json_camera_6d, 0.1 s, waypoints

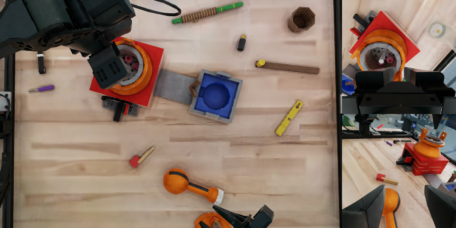R 84 218 690, -72 -62 31, 59 -78 -21, 42. L -135 -143 694, 16 -5 99, -48 -88 3, 18. Camera 865, -1 -4 -100
{"right": {"position": [0.084, 0.218, 0.690], "rotation": [-0.377, -0.028, -0.926, 0.586, -0.781, -0.215], "gripper": 0.042}, "left": {"position": [-0.135, -0.143, 0.694], "rotation": [-0.864, 0.477, 0.162, -0.479, -0.877, 0.030], "gripper": 0.018}}

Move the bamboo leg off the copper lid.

{"right": {"position": [0.125, 0.270, 0.708], "rotation": [-0.315, -0.008, -0.949, 0.491, -0.857, -0.156], "gripper": 0.038}, "left": {"position": [-0.134, -0.142, 0.693], "rotation": [-0.863, 0.480, 0.159, -0.480, -0.876, 0.036], "gripper": 0.017}}
